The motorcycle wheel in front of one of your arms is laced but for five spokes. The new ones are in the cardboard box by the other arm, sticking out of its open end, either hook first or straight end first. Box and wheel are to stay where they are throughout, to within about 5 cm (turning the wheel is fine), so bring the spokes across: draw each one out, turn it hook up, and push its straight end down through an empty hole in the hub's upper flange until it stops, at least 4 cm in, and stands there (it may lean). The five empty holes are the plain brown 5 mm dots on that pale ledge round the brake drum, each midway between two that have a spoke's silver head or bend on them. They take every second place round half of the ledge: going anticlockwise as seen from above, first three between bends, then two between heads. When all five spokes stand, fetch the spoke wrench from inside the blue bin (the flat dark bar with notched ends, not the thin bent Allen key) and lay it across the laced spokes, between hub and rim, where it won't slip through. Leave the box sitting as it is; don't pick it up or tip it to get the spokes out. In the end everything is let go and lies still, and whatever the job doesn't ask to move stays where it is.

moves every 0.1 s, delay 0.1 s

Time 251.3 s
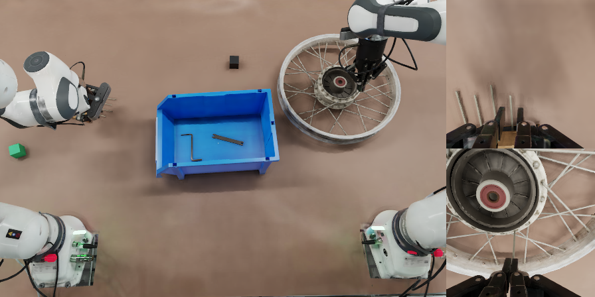C571 R612731380509589455598500520002e628608310 L386763375502600506467506406016e377607302

R500501497
R500501497
R500501497
R500501497
R500501497
R500501497
R500501498
R500501498
R500501498
R499501502
R498500505
R498499507
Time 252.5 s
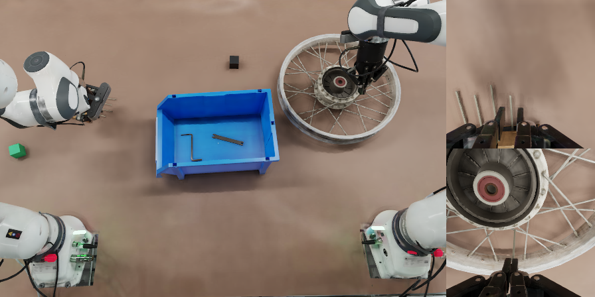C571 R613731378509588454598500520002e628608310 L386763375502600506467506406016e377607302

R498499508
R498499508
R498499508
R498499508
R498499508
R499499508
R499499507
R499500506
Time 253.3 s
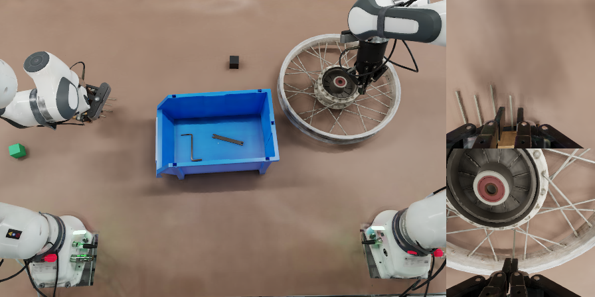C571 R613731378509588454598500520002e628608309 L386763375502600506467506406016e377607302

R499500506
R499501506
R499501506
R499501506
R499501506
R499501506
R499501505
R499501504
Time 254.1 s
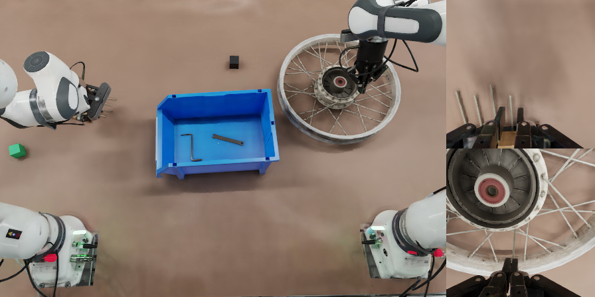C571 R612731379509589455598500520002e628608309 L386763375502600506467506406016e377607302

R499501503
R500501503
R500501502
hold
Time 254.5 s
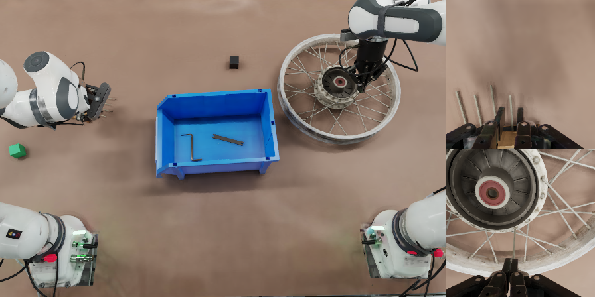C571 R612731380509589456598500520002e628608309 L386763375502600506467506406016e377607302

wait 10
R499503501
R499503502
R499503503
R499503503
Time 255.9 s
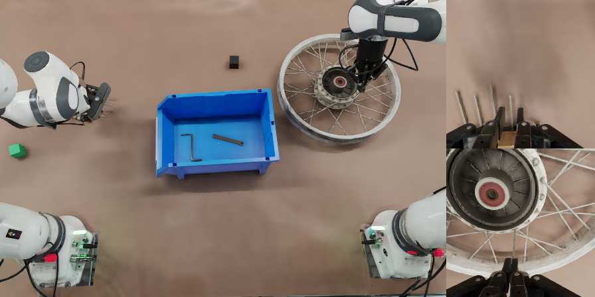C571 R612731380509589455598500520002e628608310 L386763375502600506467506406016e377607302

R499502504
R499502505
R498502505
R499502505
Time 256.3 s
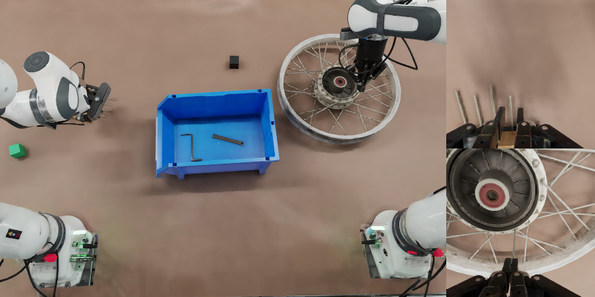C571 R612731381509589455598500520002e628608311 L386763375502600506467506406016e377607302

R499501505
R499501504
R499500504
R499500505
